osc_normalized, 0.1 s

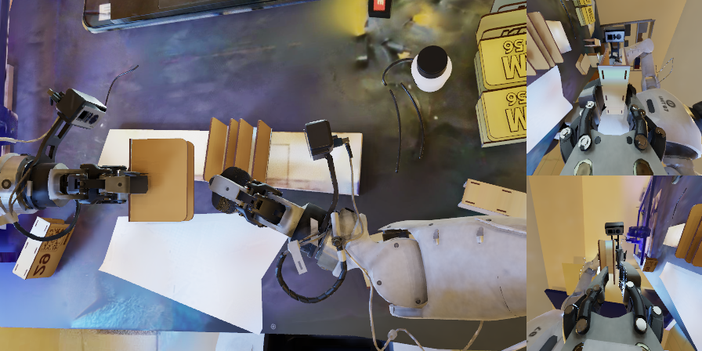R 320 28 218, 46 88 15, 7 13 -99, 18. L 321 116 242, -2 -99 -13, -8 -13 99, 33. Camera 235 -201 859, 14 25 -96, -1 -97 -26

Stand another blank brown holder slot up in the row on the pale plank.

[0.010, 0.075, 0.014, 0.000, 0.000, 0.000, 0.69, 0.001, 0.002, -0.005, 0.000, 0.000, 0.000, 1.00]
